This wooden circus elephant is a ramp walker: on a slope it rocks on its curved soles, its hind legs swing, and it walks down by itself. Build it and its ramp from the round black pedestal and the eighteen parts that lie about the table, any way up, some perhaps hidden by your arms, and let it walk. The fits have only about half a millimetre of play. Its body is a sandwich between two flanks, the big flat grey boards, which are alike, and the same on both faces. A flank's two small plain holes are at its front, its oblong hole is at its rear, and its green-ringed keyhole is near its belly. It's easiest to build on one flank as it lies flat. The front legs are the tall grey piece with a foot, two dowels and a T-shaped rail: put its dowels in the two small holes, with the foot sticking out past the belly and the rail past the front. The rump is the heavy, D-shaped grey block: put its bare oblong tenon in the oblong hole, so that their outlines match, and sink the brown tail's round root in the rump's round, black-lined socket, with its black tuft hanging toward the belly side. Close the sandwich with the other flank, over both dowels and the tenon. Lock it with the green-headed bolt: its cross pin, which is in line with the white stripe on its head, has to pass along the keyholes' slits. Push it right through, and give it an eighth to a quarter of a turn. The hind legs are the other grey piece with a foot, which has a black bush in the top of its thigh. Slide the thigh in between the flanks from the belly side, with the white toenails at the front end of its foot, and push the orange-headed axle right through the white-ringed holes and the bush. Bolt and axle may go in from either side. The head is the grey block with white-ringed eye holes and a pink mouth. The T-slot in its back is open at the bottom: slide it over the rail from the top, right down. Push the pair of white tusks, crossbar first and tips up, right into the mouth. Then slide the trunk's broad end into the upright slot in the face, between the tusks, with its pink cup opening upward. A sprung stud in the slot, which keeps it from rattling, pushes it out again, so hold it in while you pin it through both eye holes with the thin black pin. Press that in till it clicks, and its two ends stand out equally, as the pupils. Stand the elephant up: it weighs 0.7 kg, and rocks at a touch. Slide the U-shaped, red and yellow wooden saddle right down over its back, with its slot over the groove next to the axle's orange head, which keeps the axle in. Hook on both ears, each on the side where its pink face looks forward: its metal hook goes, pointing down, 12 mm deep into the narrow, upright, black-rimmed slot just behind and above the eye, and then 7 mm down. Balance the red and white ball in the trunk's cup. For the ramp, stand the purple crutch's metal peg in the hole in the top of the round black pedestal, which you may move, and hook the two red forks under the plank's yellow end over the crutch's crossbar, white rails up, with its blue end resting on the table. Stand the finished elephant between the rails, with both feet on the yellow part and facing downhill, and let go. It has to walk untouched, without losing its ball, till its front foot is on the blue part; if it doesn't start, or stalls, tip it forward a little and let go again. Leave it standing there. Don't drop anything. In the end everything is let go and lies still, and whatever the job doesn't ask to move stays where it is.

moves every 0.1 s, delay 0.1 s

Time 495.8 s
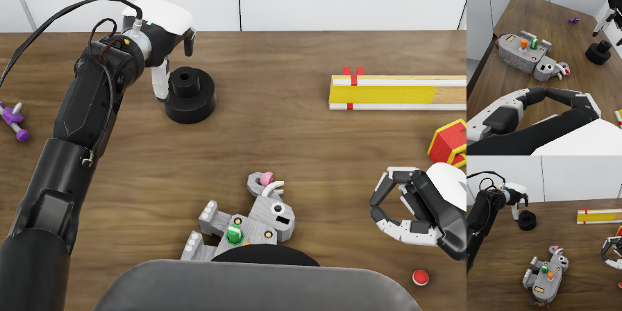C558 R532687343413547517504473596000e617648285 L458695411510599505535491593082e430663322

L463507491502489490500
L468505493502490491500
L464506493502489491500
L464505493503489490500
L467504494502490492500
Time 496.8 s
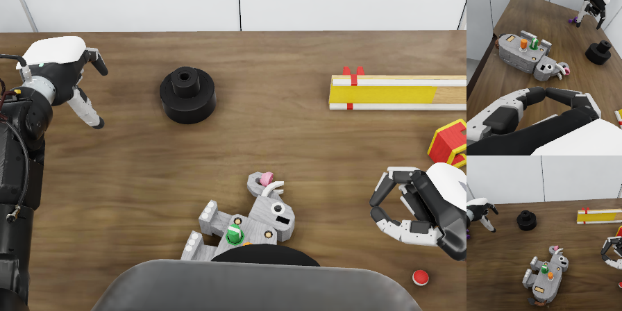C558 R532687343413547517504473596000e617648285 L429700405537591517497483598083e415675308

L466504494502490492500e487505486
L464505493502489492500
L462506492502488491500
L466506492502489492500
L464507492501489491500
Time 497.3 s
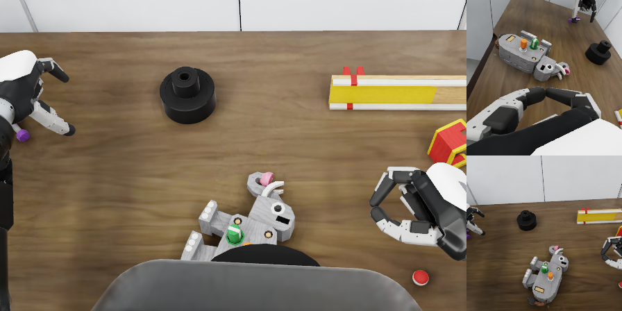C558 R532687343413547517504473596000e617648285 L413701403547584528477481596083e411677303

L463505493502488490500
L465504493502489492500
L468505493501490493500
L472505494501491493500
L474504495501492494500
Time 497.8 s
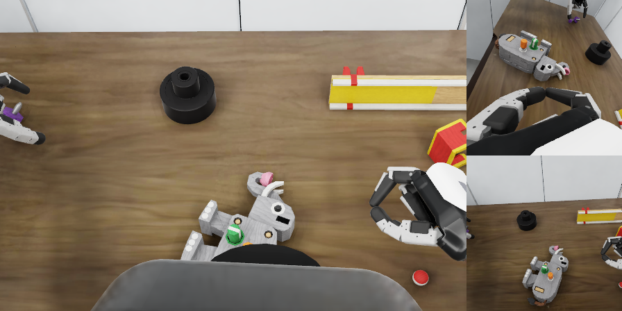C558 R532687343413547517504473596000e617648285 L399703400554575537460484590083e408678299

L477503495501493495500
L484502497501495497500
L488503499501496497500
L491505501501496497500
L492506501501496497500
